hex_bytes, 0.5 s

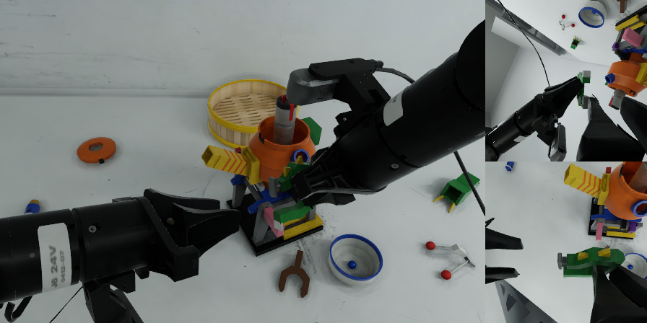R 83 277 260, -38 87 32, 83 16 54, 14. L -21 270 215, 81 32 49, -58 40 71, 31. Camera 515, 1 67 74, 100 -1 0

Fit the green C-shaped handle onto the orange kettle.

9A9A7E7B274C7F0813FFF7028CB7A474B6D761CAF9
